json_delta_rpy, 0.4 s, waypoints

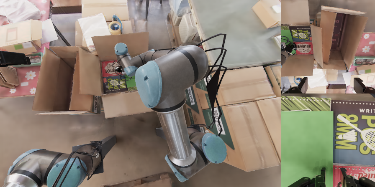R 577 42 -36, 0 0 -100, -4 100 0, 31. L 382 362 521, 47 1 -88, 1 100 1, 87. Camera 155 36 850, 24 -11 -96, -15 -99 7

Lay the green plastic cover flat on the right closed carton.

{"right": {"position": {"x": -1.8, "y": -0.4, "z": -12.5}, "rotation": {"roll": -0.2, "pitch": 0.1, "yaw": 0.0}, "grip": 0.35}}
